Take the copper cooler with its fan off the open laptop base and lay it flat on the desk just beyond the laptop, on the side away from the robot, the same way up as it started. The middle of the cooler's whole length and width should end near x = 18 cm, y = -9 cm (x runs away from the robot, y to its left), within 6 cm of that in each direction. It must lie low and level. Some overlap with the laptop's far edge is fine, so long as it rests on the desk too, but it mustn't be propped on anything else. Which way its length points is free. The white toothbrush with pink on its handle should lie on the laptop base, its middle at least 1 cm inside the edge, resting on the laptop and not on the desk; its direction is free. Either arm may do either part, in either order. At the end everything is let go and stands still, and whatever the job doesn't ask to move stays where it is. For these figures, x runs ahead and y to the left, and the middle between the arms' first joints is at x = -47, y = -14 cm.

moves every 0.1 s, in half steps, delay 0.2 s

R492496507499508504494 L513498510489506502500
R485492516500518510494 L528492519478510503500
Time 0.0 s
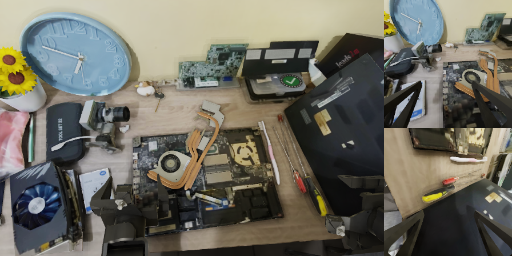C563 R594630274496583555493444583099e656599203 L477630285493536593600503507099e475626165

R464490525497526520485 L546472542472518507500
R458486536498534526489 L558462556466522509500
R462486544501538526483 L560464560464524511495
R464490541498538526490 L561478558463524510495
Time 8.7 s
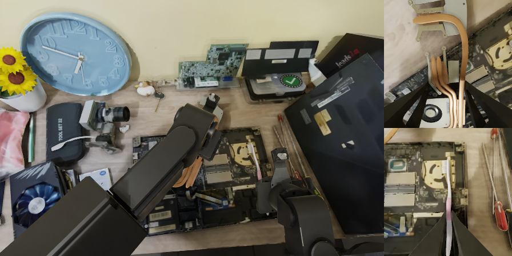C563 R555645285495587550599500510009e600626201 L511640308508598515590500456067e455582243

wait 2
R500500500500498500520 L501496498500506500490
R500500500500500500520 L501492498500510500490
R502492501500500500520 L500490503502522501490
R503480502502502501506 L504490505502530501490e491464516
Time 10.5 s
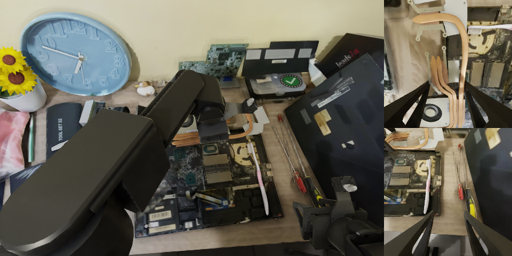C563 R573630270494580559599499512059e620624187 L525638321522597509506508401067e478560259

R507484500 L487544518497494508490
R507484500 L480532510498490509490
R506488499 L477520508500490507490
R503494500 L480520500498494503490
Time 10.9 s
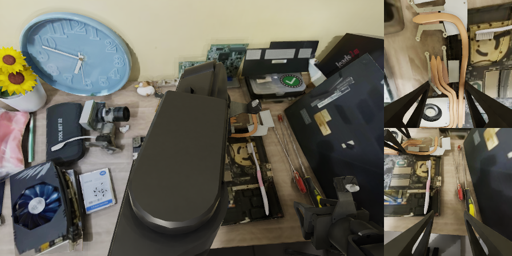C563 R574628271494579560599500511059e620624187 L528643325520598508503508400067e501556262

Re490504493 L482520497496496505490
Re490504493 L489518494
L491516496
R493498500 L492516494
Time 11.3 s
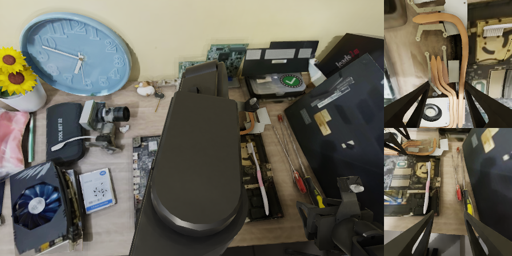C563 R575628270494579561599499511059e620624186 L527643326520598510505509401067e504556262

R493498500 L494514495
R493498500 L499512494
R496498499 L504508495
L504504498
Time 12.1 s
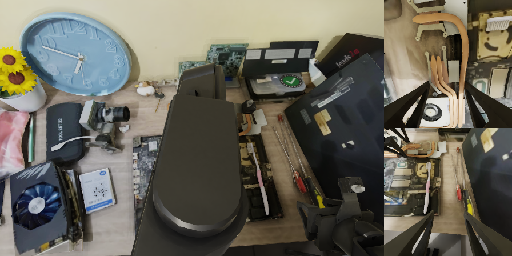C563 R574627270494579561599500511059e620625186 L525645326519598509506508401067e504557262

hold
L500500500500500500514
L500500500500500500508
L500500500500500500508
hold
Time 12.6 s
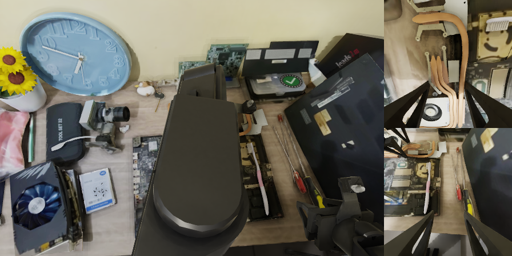C563 R575627270494579561599500511059e619625186 L525645326519598509506508401075e504557262

hold
hold
L500496510507500500500
L497494520514500501500
L498492523516502502500
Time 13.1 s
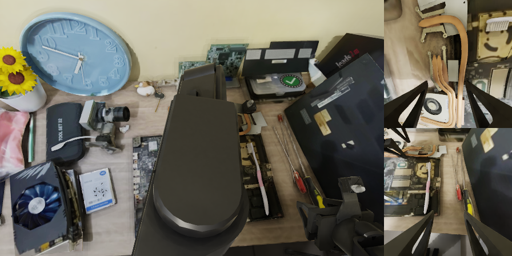C563 R575627270494579561599500511059e619625186 L525645327518598511507510401075e502557262

L496492519516506495500
L499496522514502501500e473502500
L513496512511506498500
L512498511508502496500
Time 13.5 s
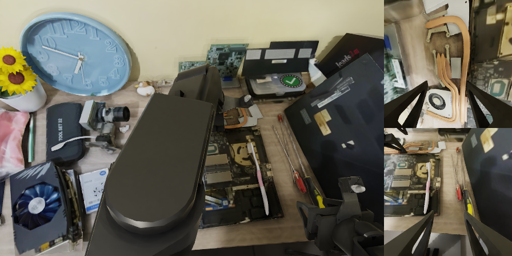C563 R575627270494579561599500511059e619625186 L522643334514596525506525403075e494557262

L509502504504504498500
L503492500
L498480499
L507454480
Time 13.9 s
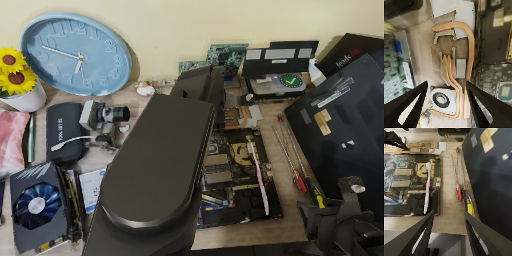C563 R575627270494579561599500511059e619625186 L523642335514595528505528404075e490557262

L499434464
L496436445503506492508
L503448430503508492508
L513460412500510493512
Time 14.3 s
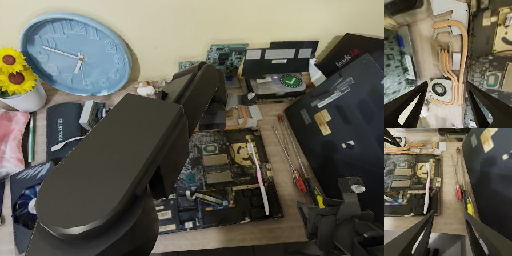C563 R575627270494579561599500511059e619625186 L519633331511595529509528404078e476557260

L508470406499510494508
L507480440499508494500
L509486474500506493500
L509494492
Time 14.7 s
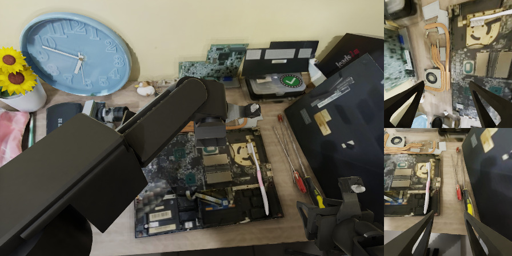C563 R575627270494579561599500511059e619625186 L519627317514595529506528404089e459559255

L506496492
L506498492
L506498492
L506498492
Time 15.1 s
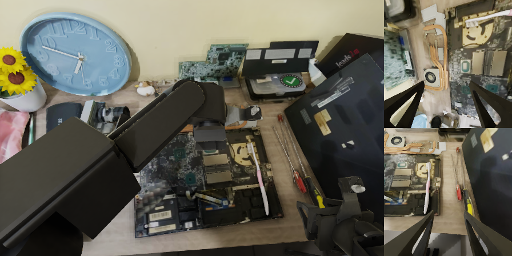C563 R575627270494579561599500511059e619625186 L519627317515595529506529404089e458559254

L501500496
hold
L494500501
L494500501
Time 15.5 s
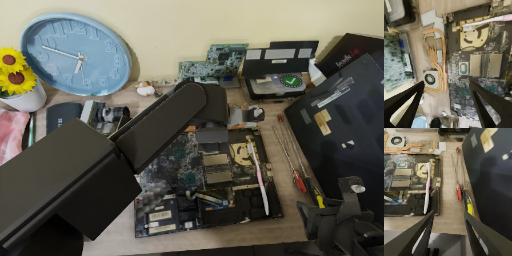C563 R575627270494579561599500511059e619625186 L521627316516594529505528404089e458560254

hold
hold
hold
hold
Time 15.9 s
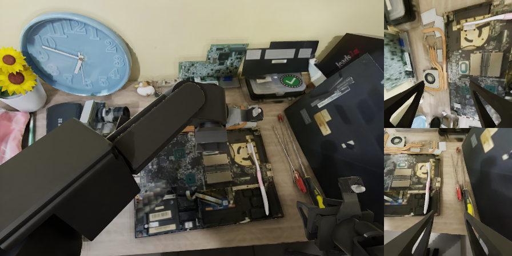C563 R575627270494579561599500511059e619625186 L520627316516594529505528404089e457560254

hold
hold
hold
hold
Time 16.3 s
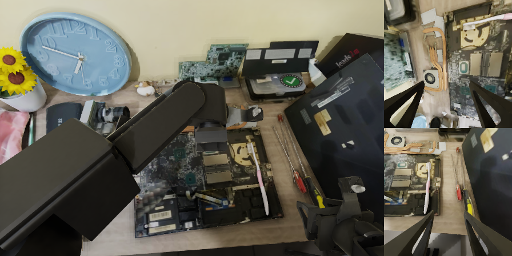C563 R575627270494579561599500511059e619625186 L520627316516594529505528404089e457560254

hold
hold
hold
hold
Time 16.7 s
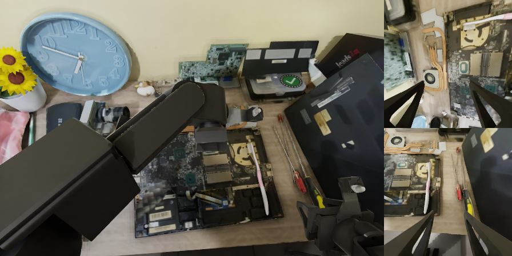C563 R575627270494579561599500511059e619625186 L520627316516594529505528404089e457560254

hold
hold
hold
hold
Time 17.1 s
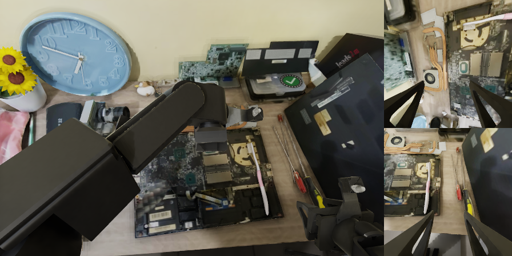C563 R575627270494579561599500511059e619625186 L520627316516594529505528404089e457560254

done
